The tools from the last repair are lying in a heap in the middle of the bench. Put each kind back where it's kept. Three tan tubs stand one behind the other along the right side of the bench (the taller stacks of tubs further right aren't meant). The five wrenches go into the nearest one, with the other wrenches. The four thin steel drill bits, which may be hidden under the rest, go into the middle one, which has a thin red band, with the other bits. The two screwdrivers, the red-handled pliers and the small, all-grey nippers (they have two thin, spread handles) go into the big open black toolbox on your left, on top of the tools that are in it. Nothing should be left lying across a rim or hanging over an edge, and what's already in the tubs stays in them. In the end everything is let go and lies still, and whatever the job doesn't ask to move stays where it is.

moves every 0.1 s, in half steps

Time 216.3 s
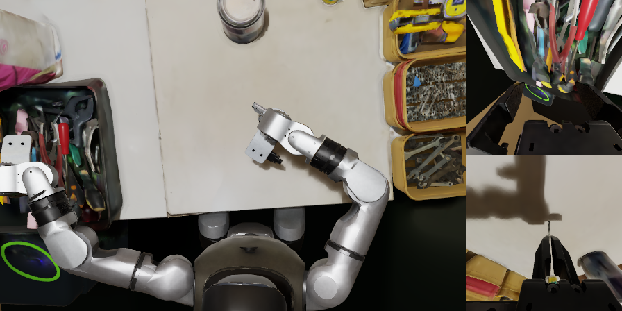C597 R511699253502600505415499553002e548644225 L375673220461590483592540501081e420635197

R557492542506548503499
R558492540506548503499e518484493
R560490539506548503499e518482493
R561492538506546500499
R565490536507548501499
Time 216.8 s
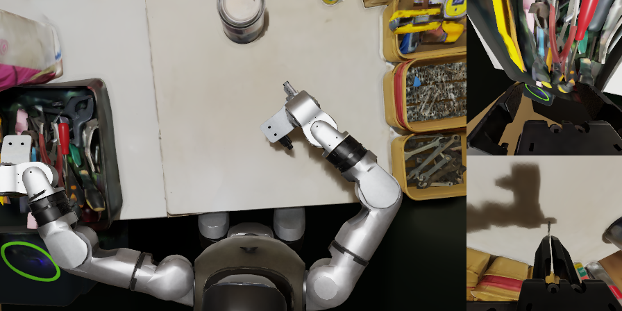C597 R523697261503600508435496576002e551642224 L375673220461590483592540501081e420635197

R567488535509548503499
R570486532509548503499
R567486529509546503499
R570486526509546503499
R572484526510548504499
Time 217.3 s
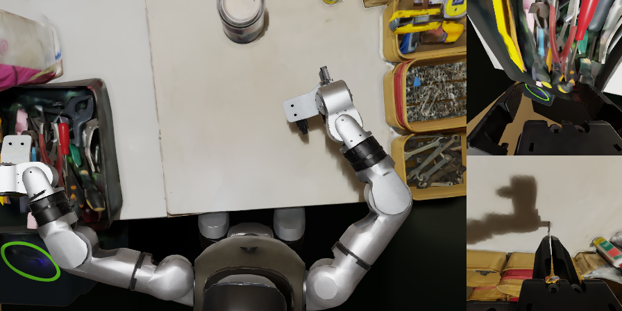C597 R538693268506599514468489594002e556640221 L375673220461590483592540501081e420635197

R574484522510548504499
R575484520510548504499
R574484516511546503499
R577484513511548503499
R578482509511548503499
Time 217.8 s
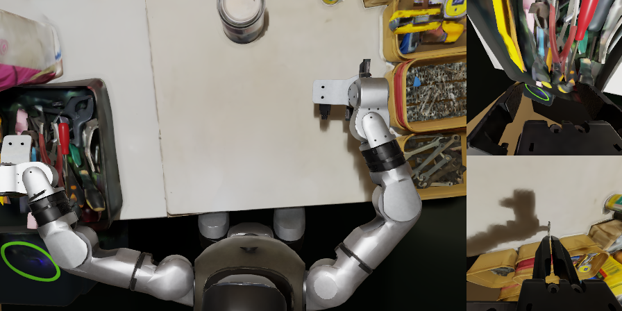C597 R553689272509598520501480598002e559639219 L375673220461590483592540501081e420635197

R576482508511546503499
R579482505511546503499
R581484501511546503499
R582484496511548503499
R581486492511546503499
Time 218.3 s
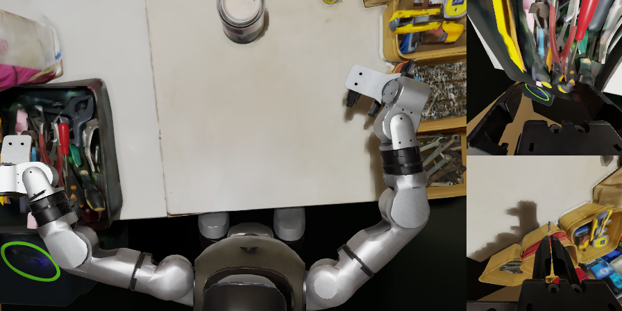C597 R569684273514596525533472590002e562638217 L375673220461590483592540501081e420635197

R585486488513548501499
R586486484511548500499
R585488479511548500499
R585490474510548498499
R586492469510548498499
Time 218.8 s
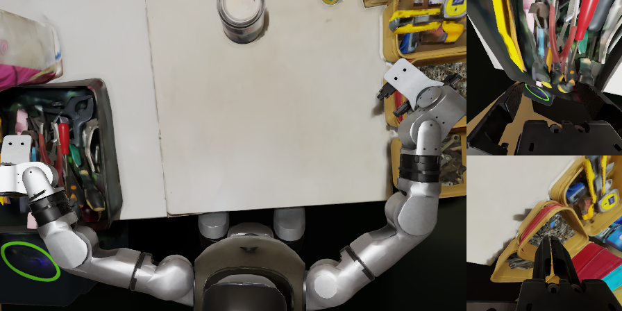C597 R586681270522594527561465571002e564638215 L375673220461590483592540501081e420635197

R583496467508548500499
R579518465508544500499
R575542464507540499499
R555538473506528497499
R532548484503518497499
